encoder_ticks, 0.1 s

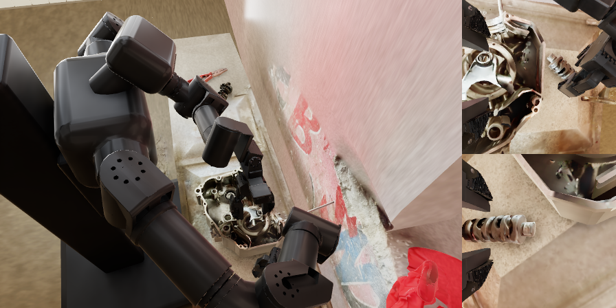R joints -80 -61 108 -104 -78 72 3, 278 -352 32, -20 -5 -98, 72 -68 -11, 51. L joints -45 1 -78 -108 -20 88 -64, 288 -168 120, -4 -37 -93, -100 8 1, 64. Camera 96 -525 1048, 18 54 -82, 95 -32 0
1141,1359,3277,861,1163,2863,2080,51,1532,2062,1165,823,1821,3047,1315,64

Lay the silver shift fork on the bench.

1141,1359,3277,861,1163,2863,2080,52,1514,2091,1165,776,1791,3064,1265,22
